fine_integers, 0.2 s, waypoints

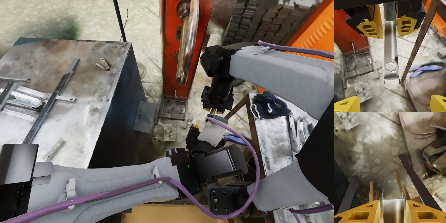R 298 -159 71, -2 -13 -99, -39 -91 12, 18. L 200 -118 96, 75 -34 -56, -41 -91 2, 55. Camera 48 7 539, 45 2 -89, 2 -100 -1
29832,-15853,7104,29518,-6031,84,1838,19965,-11789,9613,25515,-5306,13455,5543

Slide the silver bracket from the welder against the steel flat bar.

29855,-15924,7075,29520,-6035,57,1195,19933,-11870,10082,25515,-5299,13411,5516
